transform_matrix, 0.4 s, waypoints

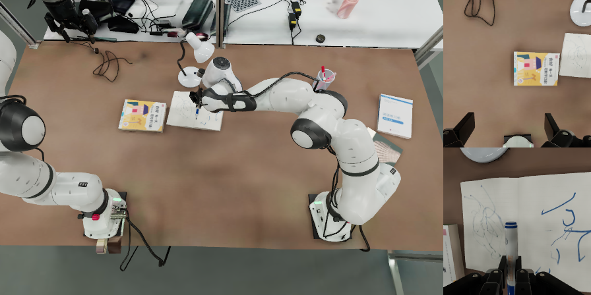R 491 101 105, 4 31 -95, -11 -95 -31, 15. L 514 506 493, -9 -1 -100, -5 -100 1, 89. Camera -180 -2 1216, 37 -1 -93, 1 -100 2
right matrix: 0.994 -0.105 0.035 0.491 -0.111 -0.945 0.306 0.101 0.001 -0.308 -0.951 0.105; gripper: 0.015
left matrix: 0.994 -0.047 -0.094 0.514 -0.048 -0.999 -0.006 0.506 -0.094 0.011 -0.996 0.493; gripper: 0.089

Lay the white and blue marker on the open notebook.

right matrix: 0.990 -0.129 0.047 0.493 -0.138 -0.945 0.298 0.126 0.006 -0.302 -0.953 0.087; gripper: 0.000
